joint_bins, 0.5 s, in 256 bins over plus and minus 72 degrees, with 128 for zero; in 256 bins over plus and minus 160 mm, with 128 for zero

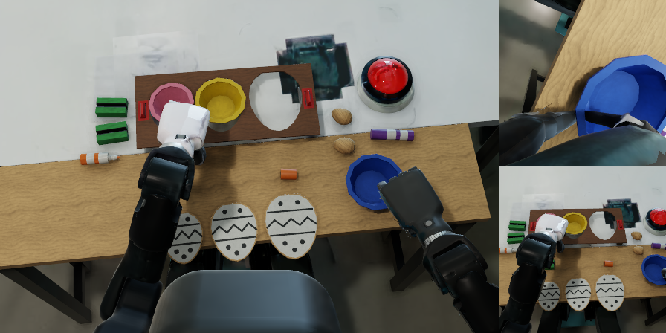R joints -12 -45 20 -23 -57 3 29, 417 -259 39, 23 15 -96, 80 53 28, 6, tips -29 109 168, -34 137 179, -33 98 111, -53 109 113, -68 107 107. L joints -44 2 -7 -7 91 1 -72, 498 93 128, -18 5 -98, 97 -14 -18, 41, tips -26 124 119, -20 194 119, -5 129 78, 15 132 75, 29 136 74. Camera 20 3 1215, 37 0 -93, 0 -100 0

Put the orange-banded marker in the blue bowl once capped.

128 128 128 128 128 128 128 0 128 128 128 128 128 128 128 128 128 128 128 128 128 128 128 147 152 158 135 94 119 160 194 128 128 128 128 128 128 128 128 128 128 128 128 128 128 128
